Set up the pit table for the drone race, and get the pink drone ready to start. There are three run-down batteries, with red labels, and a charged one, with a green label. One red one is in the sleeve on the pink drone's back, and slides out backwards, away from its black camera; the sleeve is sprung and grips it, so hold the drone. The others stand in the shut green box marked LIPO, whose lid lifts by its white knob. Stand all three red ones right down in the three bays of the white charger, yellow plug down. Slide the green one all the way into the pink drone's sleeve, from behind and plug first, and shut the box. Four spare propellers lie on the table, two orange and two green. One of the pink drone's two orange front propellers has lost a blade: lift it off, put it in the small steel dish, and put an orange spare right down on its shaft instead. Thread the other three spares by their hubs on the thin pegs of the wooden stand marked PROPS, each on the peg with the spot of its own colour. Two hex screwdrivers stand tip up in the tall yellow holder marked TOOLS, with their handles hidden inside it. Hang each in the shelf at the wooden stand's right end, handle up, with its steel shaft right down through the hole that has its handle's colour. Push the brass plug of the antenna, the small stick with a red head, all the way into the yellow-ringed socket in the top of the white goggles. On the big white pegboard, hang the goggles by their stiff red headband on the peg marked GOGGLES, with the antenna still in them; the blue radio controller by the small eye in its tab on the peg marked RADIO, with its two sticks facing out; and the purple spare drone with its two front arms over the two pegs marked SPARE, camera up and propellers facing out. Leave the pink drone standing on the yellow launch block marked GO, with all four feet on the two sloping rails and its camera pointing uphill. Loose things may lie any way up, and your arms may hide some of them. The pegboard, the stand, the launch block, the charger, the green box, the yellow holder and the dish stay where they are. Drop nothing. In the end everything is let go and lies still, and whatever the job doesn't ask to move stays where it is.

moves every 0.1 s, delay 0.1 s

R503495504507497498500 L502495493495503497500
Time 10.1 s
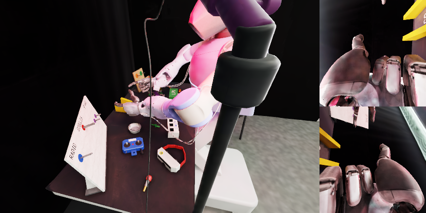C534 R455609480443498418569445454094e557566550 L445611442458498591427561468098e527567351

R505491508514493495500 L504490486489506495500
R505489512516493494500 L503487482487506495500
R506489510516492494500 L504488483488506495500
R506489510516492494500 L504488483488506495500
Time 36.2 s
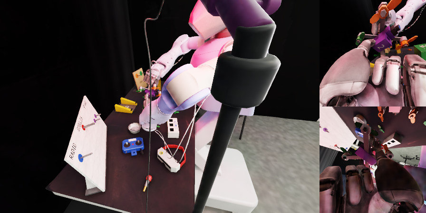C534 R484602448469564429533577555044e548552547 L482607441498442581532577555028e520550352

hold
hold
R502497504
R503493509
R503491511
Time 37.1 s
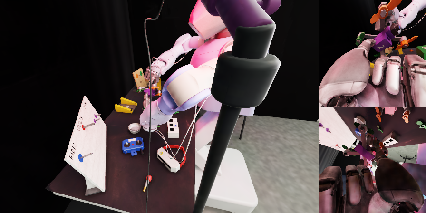C534 R485598455470566432534575557044e552551551 L479606440489439578530573562028e521551350

R494500511503501498500 L489498493504490495500
R493500512503501497500 L489499492505489494500
R493501512503501497500 L490499493505490494500
R493502511503501498500 L490499492505490494500
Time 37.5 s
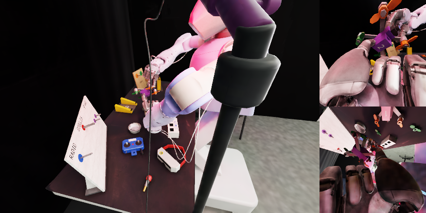C534 R482599459471571435538570560044e553550552 L475605436472435570525566571028e524553348

R493502510503500498500 L489499491505489493500e508508492
R494502507502500498500 L492500493503491495500e508507492
R494502507503501498500 L492501493503492494500
R493503508503501497500 L490501492505490493500
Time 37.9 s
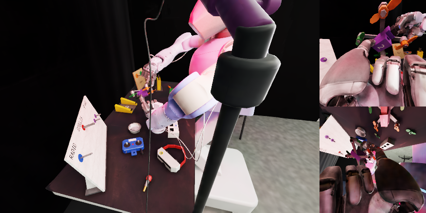C534 R479600463473574439541567563044e552548552 L471605433456434561521559578028e526555346

R493502508503501498500 L490502492504491493500
R493503508503501498500e495490497 L491502492504491493500
R492503509503501497500e494489496 L490501492505490492500
R494501506 L492501493504492494500
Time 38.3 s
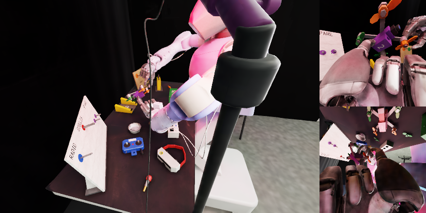C534 R477601466475577442544563565044e551546551 L467606430442436550516552584028e527556345

R495504506503501497500 L492502493503492494500
R494506507504501496500 L490502492504491492500
R494505507504501496500 L491502492504491493500
R494506507504502496500 L491502492504492493500
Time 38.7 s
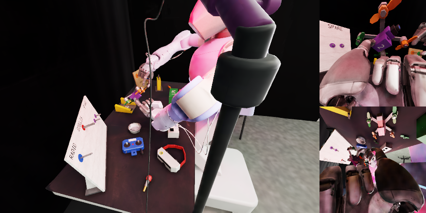C534 R474603469479582447548556567044e549544549 L463607426429440537509545589028e528557344

R494507507504502495500 L490502492505492492500
R495507507504502495500e494492495 L491502492505492492500
R497508504504503495500e494491495 L491502492504492492500
R499510501504504494500 L490502492504493492500
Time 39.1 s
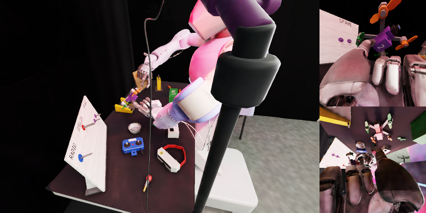C534 R473606472483586452554549569044e547543548 L459607423419446525503538592028e529557343

R500511500504503493500 L490502492505493492500
R502510499503503494500 L491503492505493492500
R503510497503503494500 L490503492505494492500
R503511497503504494500 L490503492505494492500
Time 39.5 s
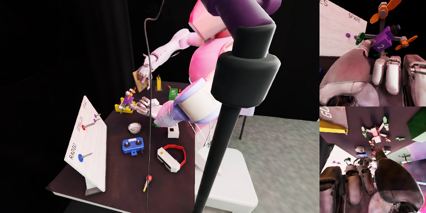C534 R474612471490590458563538568044e546542546 L454609419410457511497530595028e529558343

R504510496502504494500 L490502493505495491500
R505510496502503494500 L490503493505495491500
R505510495503503494500e495496495 L490502492505495492500e505503497
R503507497502502496500e496496496 L494502495503497494500e504503497
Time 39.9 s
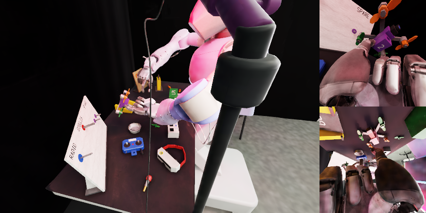C534 R476616470496592462568531566044e545542545 L450610416406467502494524597028e530558342

R503506496501502497500 L493503494503496494500
R505508495501503496500 L490503493505495492500
R506509494502503495500 L489503492505496491500
R504507496502502496500 L493502494504497494500
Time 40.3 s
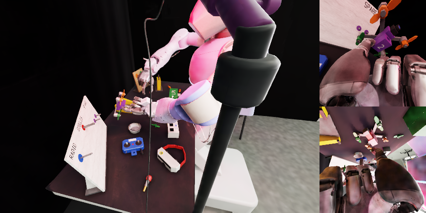C534 R477619468500593464572525564044e543542544 L447611413402479494490519598028e531558341

R504507496501502496500 L493501494504497494500
R505509495501503495500 L491503493505496492500
R506509494502503495500 L489502492505496492500
R504506496501502497500 L492502495503498494500
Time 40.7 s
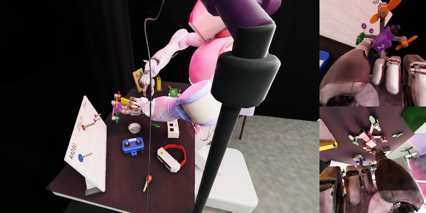C534 R480622466505594466576519562044e542543543 L443612410401491487486513598028e532559340

R503506496501502497500 L492502494504497494500e507509497
R504508496502503496500 L491503493505496493500e508511497
R505508495502503496500 L492504492504497493500
R504507496501502496500 L493502494504497494500
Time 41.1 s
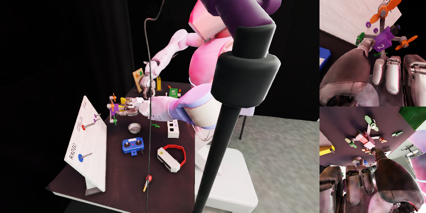C534 R481625464509594468579513559044e541544542 L439613408402502482482508598028e534561340

R503504497 L495501496502498496500
R503504498501502498500 L495501497502499496500e506510499
R503505497501502497500 L494502496503498496500e508513499
R503505497501502497500 L496504495502498495500
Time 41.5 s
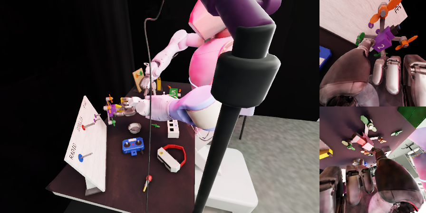C534 R483627463512594469581509558044e541544541 L437614406403509479479505598028e535562340

R502504497 L496502497502498496500
R502504497501501498500 L495501497502498497500
R502504498 L496501498502499497500e506512501
R502504499500501498500 L496500498502499497500e508514501
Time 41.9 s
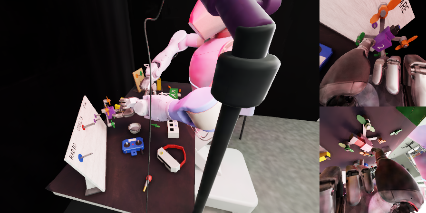C534 R484629462514594469582506557044e540545540 L435614404404514477477503597028e536564340

R501503499 L498503497502499497500
R501502498501501499500 L498501498502499497500
R501502498501502498500 L497501498501499497500
R502502498 L497501498501499498500e506513503
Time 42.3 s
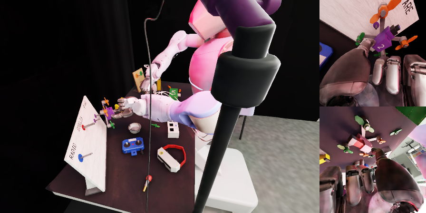C534 R484630461516594470583504555044e540545540 L434615403405519475475502597028e537568340

R501503499 L497501499501499498500e508516503
R501503499500501499500 L498504499501499497500
R501503498501501498500 L497501499502499498500
R502503498 L497501498502499498500
